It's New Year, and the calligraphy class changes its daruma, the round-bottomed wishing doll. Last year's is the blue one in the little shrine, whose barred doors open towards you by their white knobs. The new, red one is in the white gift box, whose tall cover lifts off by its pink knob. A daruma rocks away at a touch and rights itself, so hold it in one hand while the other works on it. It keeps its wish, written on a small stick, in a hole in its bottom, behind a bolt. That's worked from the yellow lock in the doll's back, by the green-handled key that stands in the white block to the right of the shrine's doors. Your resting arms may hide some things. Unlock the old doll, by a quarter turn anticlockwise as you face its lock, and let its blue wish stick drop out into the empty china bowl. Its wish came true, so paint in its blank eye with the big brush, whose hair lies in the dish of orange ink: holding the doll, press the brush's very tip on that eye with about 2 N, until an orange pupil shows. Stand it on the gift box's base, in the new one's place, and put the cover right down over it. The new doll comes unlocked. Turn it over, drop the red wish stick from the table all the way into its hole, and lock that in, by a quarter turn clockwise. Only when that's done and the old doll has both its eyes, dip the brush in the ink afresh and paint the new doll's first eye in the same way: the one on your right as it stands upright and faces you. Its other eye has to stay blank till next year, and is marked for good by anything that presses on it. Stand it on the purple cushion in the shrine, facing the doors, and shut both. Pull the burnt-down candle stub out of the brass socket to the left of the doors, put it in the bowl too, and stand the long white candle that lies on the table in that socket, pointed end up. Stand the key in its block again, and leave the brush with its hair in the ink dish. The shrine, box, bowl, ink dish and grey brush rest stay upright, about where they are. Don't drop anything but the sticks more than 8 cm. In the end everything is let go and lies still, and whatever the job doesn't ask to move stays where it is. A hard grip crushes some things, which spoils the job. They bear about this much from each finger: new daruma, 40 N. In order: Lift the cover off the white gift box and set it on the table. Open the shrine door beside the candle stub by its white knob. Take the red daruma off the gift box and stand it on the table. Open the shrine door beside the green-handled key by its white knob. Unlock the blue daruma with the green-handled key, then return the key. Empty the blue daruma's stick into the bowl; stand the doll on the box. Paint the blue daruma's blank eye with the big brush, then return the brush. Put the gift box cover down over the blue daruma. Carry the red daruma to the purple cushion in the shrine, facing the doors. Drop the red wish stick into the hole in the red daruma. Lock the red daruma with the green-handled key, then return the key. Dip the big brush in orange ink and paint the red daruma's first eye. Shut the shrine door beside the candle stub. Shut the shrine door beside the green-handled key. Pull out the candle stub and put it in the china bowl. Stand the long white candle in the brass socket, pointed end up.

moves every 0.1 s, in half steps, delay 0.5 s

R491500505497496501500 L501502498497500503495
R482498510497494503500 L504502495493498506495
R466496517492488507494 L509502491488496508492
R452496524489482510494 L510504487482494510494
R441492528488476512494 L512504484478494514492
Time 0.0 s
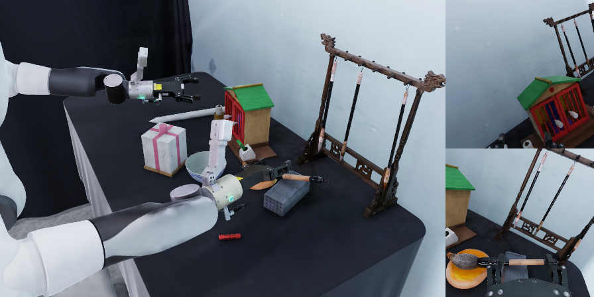C533 R533624429571506570567463435070e427602332 L483620527599504513510537408070e342601506

R436494530485474513500 L515502483475494515494
R456494519490484507500 L512496488483496508500
R457492522490484507500 L512498488483496508494
R440494530488476512500 L513506486478494514495
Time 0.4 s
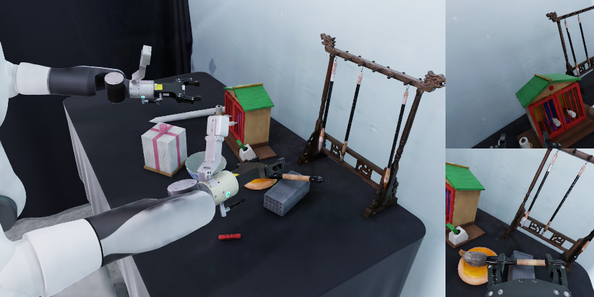C533 R527623433565514575573463443065e427600329 L484622526598512515511529405061e343601505

R456488524492482507500 L513496486482496510500
R457488522490482508494 L513496486482494510495
R440492530486476511494 L513504486478492514495
R458486525490482507500 L513496486482496510500
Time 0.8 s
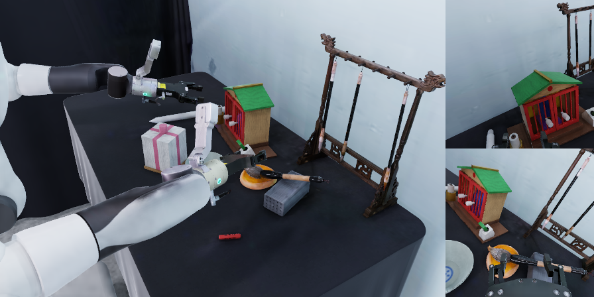C533 R516624438552526582584466458063e429596325 L486625523596524516512515402054e345602503

R458488525490482508500 L514496489482496510494
R443490529488478512500 L515504487478494514495
R458486525492484507500 L515498487482494510500
R456488524490482507494 L514500489482494510494
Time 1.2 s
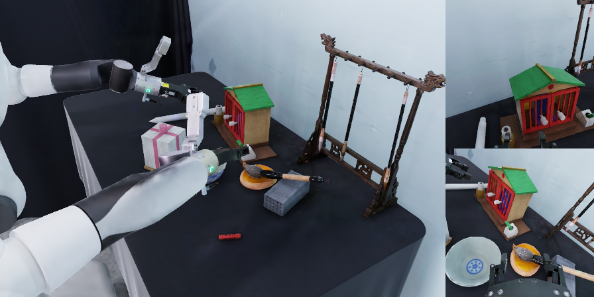C533 R506623442538535586591470472059e431594324 L488626521592535516516504401049e349603501

R442490531489476510494 L514506484477494516495
R457486526492482507500 L514500489482494510500
R457486526491482509500 L516496490483494508495
R442488531488476512500 L511508485477494516495
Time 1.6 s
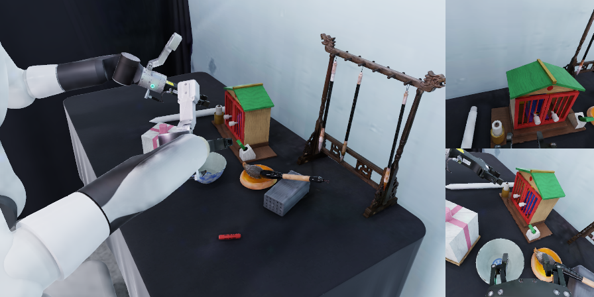C533 R495621448522545587596475488058e436591325 L491627517588546513520490402043e356605498

R457486526492482507500 L514500489482496510500
R461488526493484506494 L512498492486496507500
R453492525490482508494 L508504493487496509500
R457488526492484507500 L510498492489496506500
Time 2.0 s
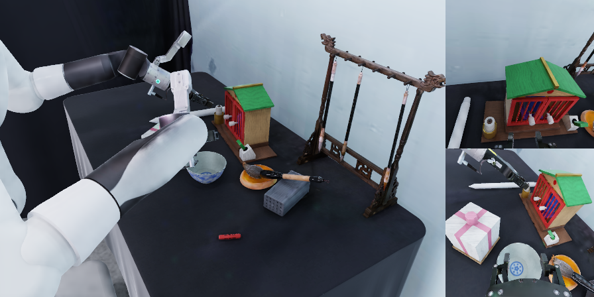C533 R484621452505554584598483504052e440590328 L492629515582556510526479406037e362605495

R479492517496490505500 L506498496492498503500e509492509
R481496513496492505500 L503500497495498502500e503492517
R479496512494492504500 L501502503
R478494514497492503500 L503500499498500504500
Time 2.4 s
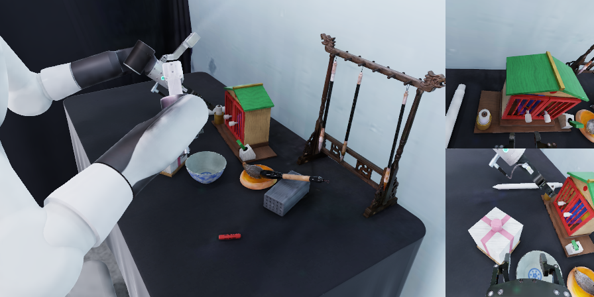C533 R474619457490560580598491519047e445588333 L494630512577564505530470410034e368605492

R484494510497492503500 L503500499
R485498509497494503500 L504498500497498501500
R492496507 Le498494514
R489498506499496502500 Le494492522
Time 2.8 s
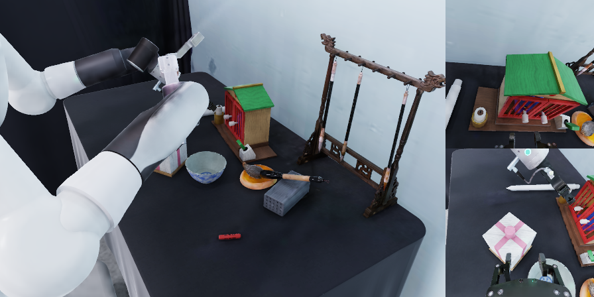C533 R469619460482562576596496526047e448588338 L495630511576565503532467411034e371604492

R486496507497494503500 L499500506
R487496509497494503500
R492496507
R497498503
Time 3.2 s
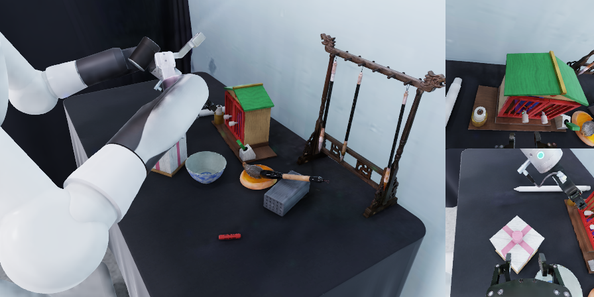C533 R466618462479563574596498529047e450587340 L495630511575566502533466412034e372603492

Le495494515
Le495494515
hold
hold
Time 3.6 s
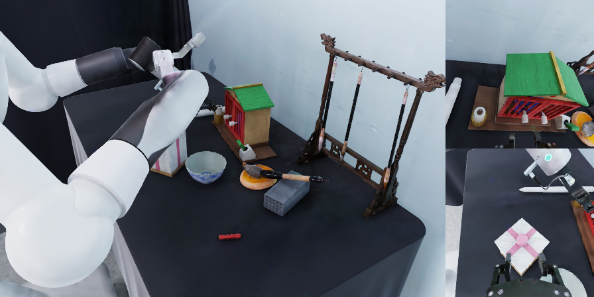C533 R464618463475564572595500533047e451587342 L495630511575566503534466412034e371602495

hold
hold
hold
hold
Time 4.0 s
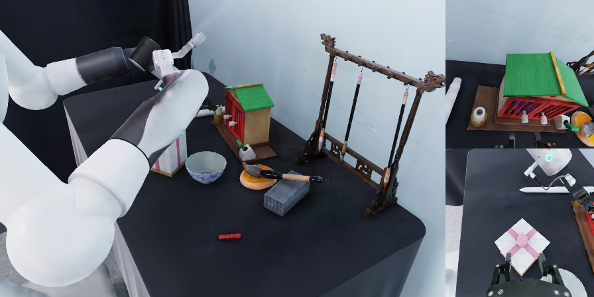C533 R464618463475564572595500533047e451587342 L495630511575567503534466412034e371602496

hold
hold
R497504505 L504504500
R492508512 L512508499
R490516522 L521514498
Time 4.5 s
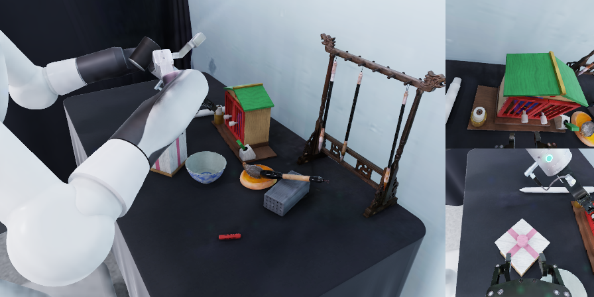C533 R463617463475564572595500533047e451587343 L495630511575567503534466412034e371602496

R488522525 L528520495
R487524527 L529522494e521484512
R489524524 L527518495e519484511
R492520518 L519516502
R494514513 L513510500
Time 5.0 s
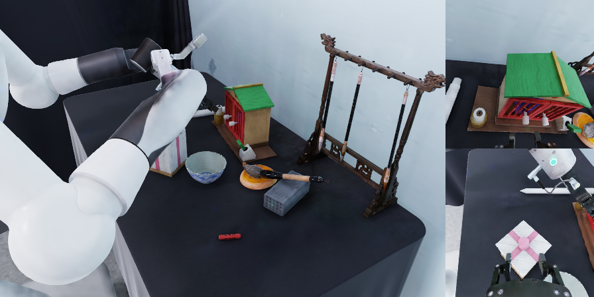C533 R462619465475564572594500533047e451588344 L498632512575567503534466412034e373601497

R498512510 L512508497498502499500
R498512510 L512508497
R498514510 L512510499
R498512508 L512508497
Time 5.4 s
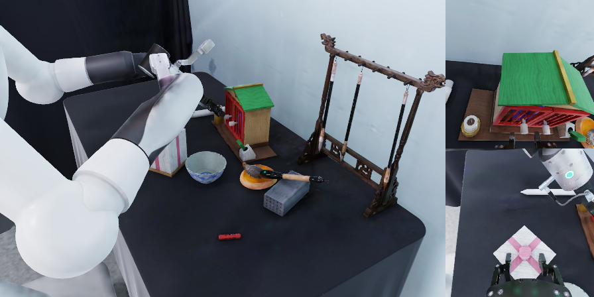C533 R460622470475564572594500533047e450589348 L502636511575567503534466412034e376599498

R498512508 L511506496
R498510508 L511506496
R498506504500500500467 L506504496500502500476
R502504501500500500467 L502500496500502500476
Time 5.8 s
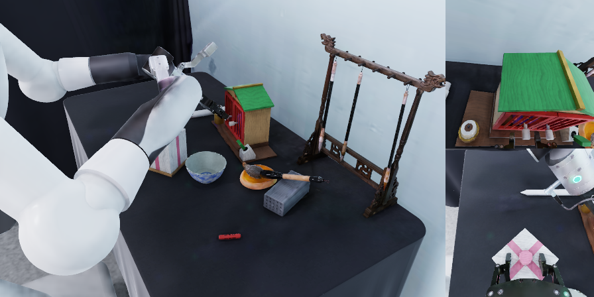C533 R459624472475564572594500533047e450590350 L505638511575566502533465412034e378597498

R503504499500502500479 L501500498500500500484
R503504499500502500493
R501504498500502500493
R501504498500500500493
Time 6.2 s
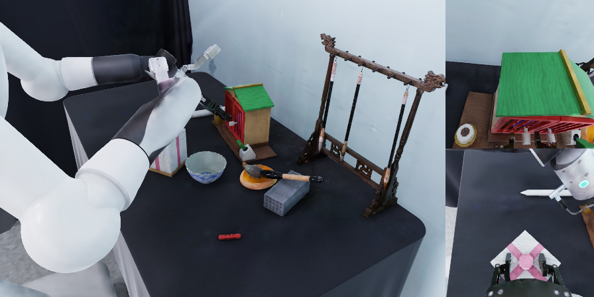C533 R458626474475564572594500533035e450591351 L507640511575566502533465412026e380597498

L500500500502500501506
hold
hold
hold
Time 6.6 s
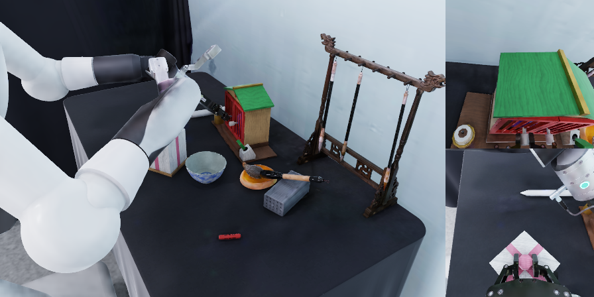C533 R459626474475564573594500533022e450591351 L507639511575566502533465412014e380596498

hold
R500496500 L498500499502504501500
R500488500 L496500498504508502500
R499464502 L492500498508516502500
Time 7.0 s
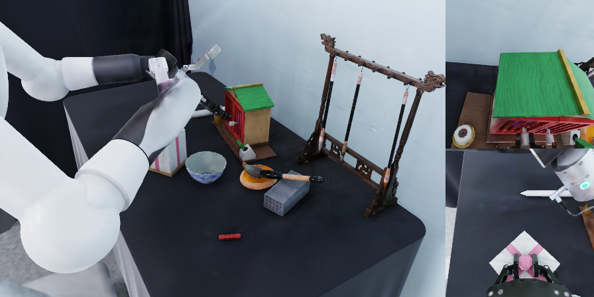C533 R459626474475564573594500533022e450591351 L507639511575566502533466412014e380596498

R500442504 L489500499513522501500
R501422507 L488500501514524502500
R502416505 L488500501515524505500
R501418503 L488500501514522504500
R502422490503502499490 L488500501514524502500
R502424477503504499490 L486500502517528501500
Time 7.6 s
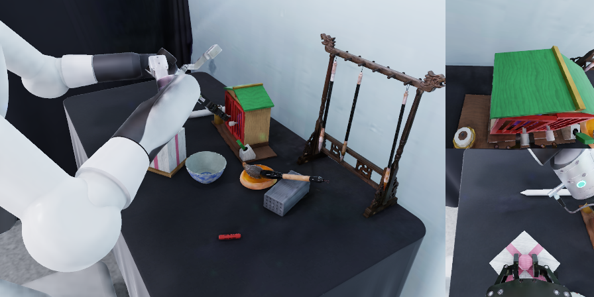C533 R458621474475565572595501533022e451590352 L505640511574567498524471407014e379594502

R502444481 L490498502513520501500
R501468465502506496490 L489500504512520499500
R498480442501510498490 L488500503516526499500
R499488449502508501490 L489500504513520501500
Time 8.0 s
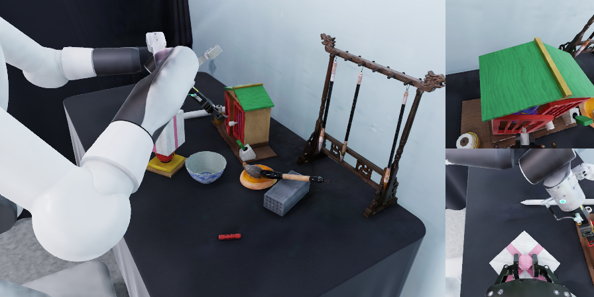C533 R458607473475565572595501532022e454586352 L503640511572569493508482402014e378590508

R497502448502510501490 L492498503511516501500
R496508437501512498490e471496425 L492498503510518498500
R496514428500512500490e466488416 L489500504512520497500
R501510450500508500490 L494500504509514500500
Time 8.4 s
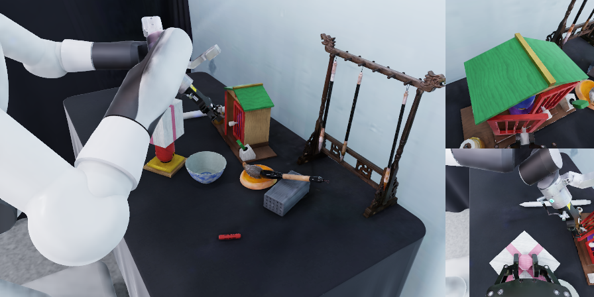C533 R458600465479565573596500527022e453585346 L501640512571570489491493401014e376586513

R498514451500508500490 L494500504509514500500
R496514441501510498490 L491498505512520499500
R497522430500512500490 L489498506512522499500
R496514456500506500490 L494498504507512499500
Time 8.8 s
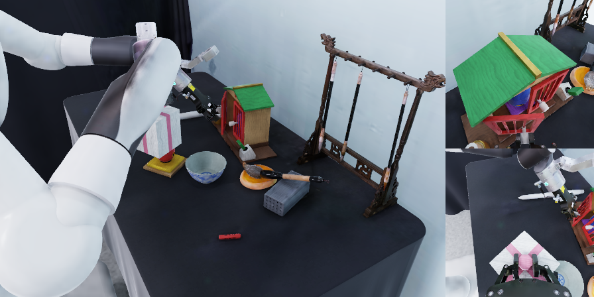C533 R458601455484564575598501520022e448585334 L499640512570570486480500402013e376583516

R496526461498504499490e473470453 L494500504507514499500
R497534454501504498490e467460443 L493500506512522497500
R496546446498506499490 L492498507514522498500
R494554455 L492500507514522498500
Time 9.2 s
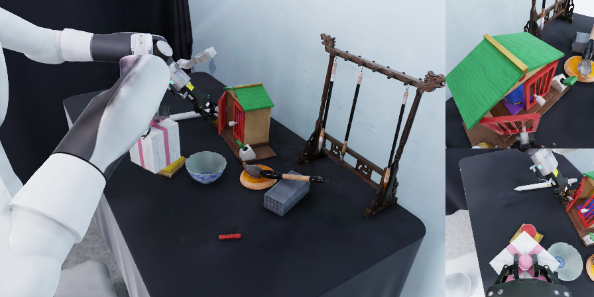C533 R458605442491564576599500512022e440582320 L497640513568571482466509406014e375580519

R493562464 L491500509517524497500
R497554472 L492500507514518498500
R498550481 L491500509514522498500
R498550486 L490500513518530495500
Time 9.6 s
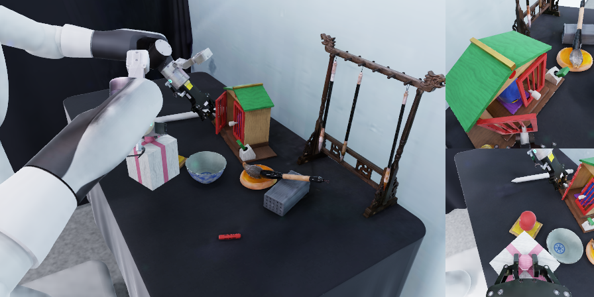C533 R458610434494564576600499509022e434577311 L496640514567571480457515411014e375577521

R497536492 L489500515519530491500
R499518497 L491500516519530491500
R501504503502502501514 L491500516519530491500
L492500516518530489500
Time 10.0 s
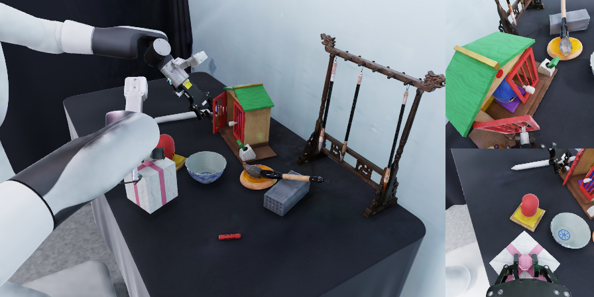C533 R457621428494565576600499508022e429573305 L495640516565572477444526421015e375575522

R499500502502500501512 L494500517517530488500
R498496504 L494500517517530488500
R499494502500500500512 L496500518516530485500
R498494499500500500511 L497500516514530484500
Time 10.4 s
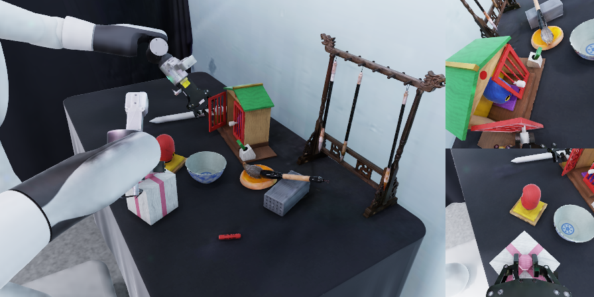C533 R457628426494565576600500508023e428573304 L493640519565572473430540441015e375572524

R501484487503500499507 L500502515513528486500
R503478475 L500502515510526487500
R504474462 L501502512507520490500
R501470459 L500502509505514494500
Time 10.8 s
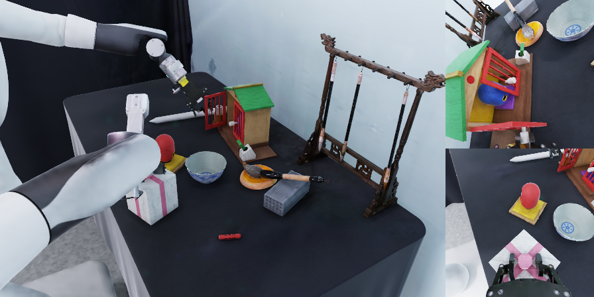C533 R457629426494565576600500507037e428573304 L492639522565569467424554464014e377570524

R501480463 L500502504503508499514
R500490471
R499496484 L500500500500500500511
R497502492
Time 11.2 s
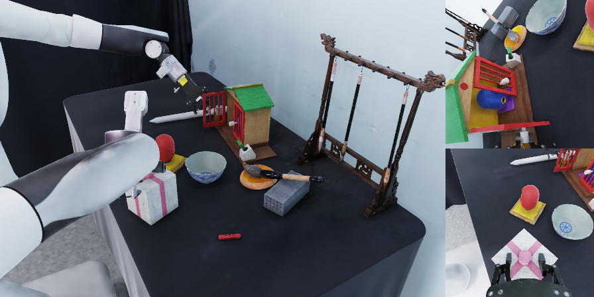C533 R458624422494563577600501507046e428565301 L492639525565564459426566485014e382570521

hold
L497504501
hold
L495498502
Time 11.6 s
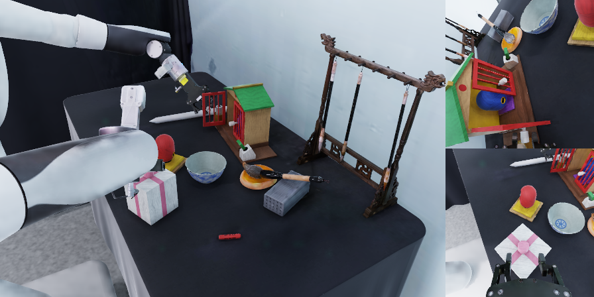C533 R458620417495564577600500507046e429553298 L492639526565563457427567489027e386570519

L492494503
L481486507499500502510
L470480508497500505510
L453474501493500510513
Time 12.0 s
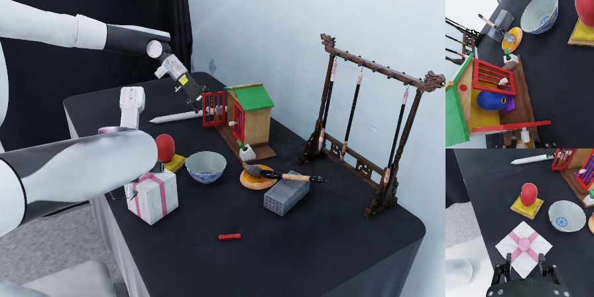C533 R458620416495564577600500507046e429551298 L492639526565564458427567489027e385569519

L442474493489500515509
L437480480484502521512
L436486471482502525508
L458490476488500516505
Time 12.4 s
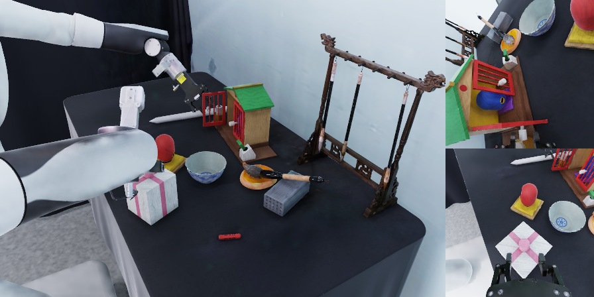C533 R458620417495564577600500507046e429551298 L489638526563564457425566489033e382569522

L463492470488500516508
L455492455484500521507
L464492464488500516500
L468492459486498516507
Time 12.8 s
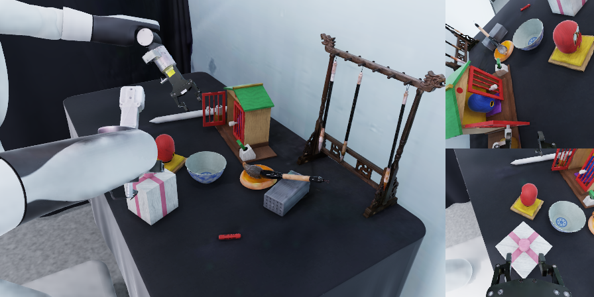C533 R458620417495564577600500507046e429551298 L475633522552568449416551482050e372566528

L469490444483496518506
L471492447485498517500
L474492446485498517507
L474490442484496517507
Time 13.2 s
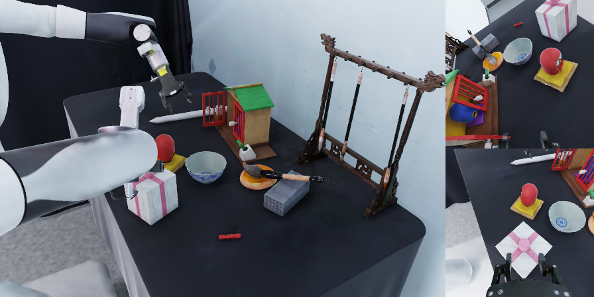C533 R458620417495564577600500507046e429551298 L468632516544569443410539478056e367566530

L476492443484498515505
L485496466491498509500e497486505
L490496473494498508500e499484506
L489494477494498508500
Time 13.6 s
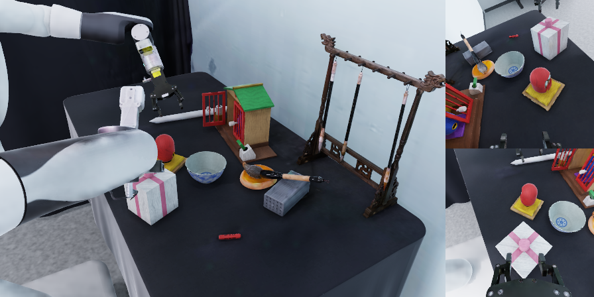C533 R458620417495564577600500507046e429551298 L461630504535568435406522472064e364565531

L490492473492500507500
L490496478495500506500
L493498481496498505500
L493498486496498505500
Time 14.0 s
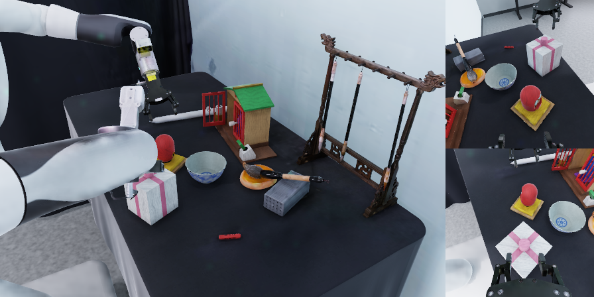C533 R458620417495564577600500507046e429551298 L458630495531565430406512469068e362565531

L494500489e503486503
L495498487497500503500e505484504
L496496489498500504500
L496496489498500504500
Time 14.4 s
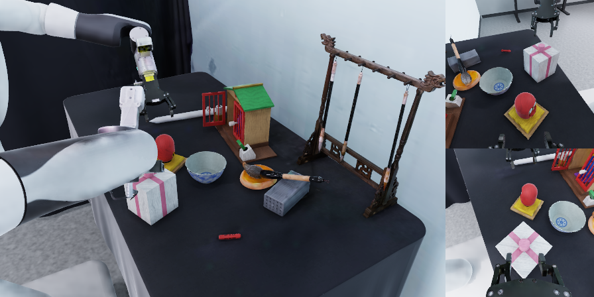C533 R458620417495564577600500507046e429551298 L456628491528563428405505468068e362564532

L499496493
hold
hold
hold
